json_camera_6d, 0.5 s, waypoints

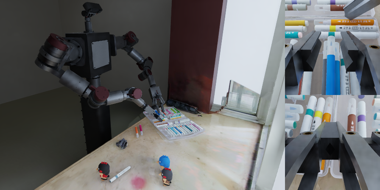R 131 181 1407, 63 56 54, 45 30 -84, 0. L 142 122 1482, 25 89 -37, -94 13 -32, 27. Camera 687, 0 -94 -34
{"right": {"position": [0.131, 0.181, 1.407], "rotation": [0.635, -0.770, 0.065, 0.452, 0.302, -0.839], "gripper": 0.000}, "left": {"position": [0.142, 0.122, 1.482], "rotation": [0.240, -0.426, -0.872, -0.937, 0.133, -0.323], "gripper": 0.027}}

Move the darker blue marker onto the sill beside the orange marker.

{"right": {"position": [0.130, 0.185, 1.406], "rotation": [0.645, -0.760, 0.078, 0.450, 0.294, -0.843], "gripper": 0.000}, "left": {"position": [0.142, 0.126, 1.484], "rotation": [0.241, -0.424, -0.873, -0.937, 0.131, -0.323], "gripper": 0.028}}
